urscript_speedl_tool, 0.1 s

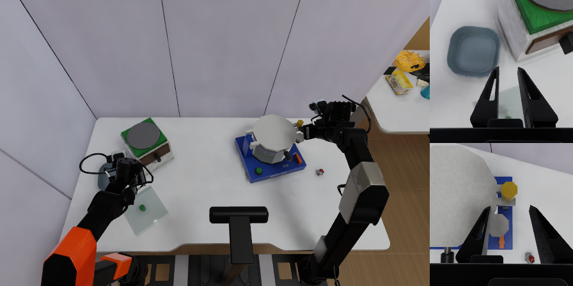R 356 740 539, -19 71 67, 96 0 28, 48. L -282 787 368, -23 69 69, 96 2 29, 23. Camera 943, 2 85 53, 100 -2 0

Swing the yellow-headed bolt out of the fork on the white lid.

speedl(in_tool([-0.013, -0.002, 0.098, -0.01, -0.04, 0.00]), a=5) # right
rq_move(122) # right
speedl(in_tool([0.140, -0.007, 0.043, -0.27, -0.07, 0.26]), a=5) # left
rq_move(205) # left
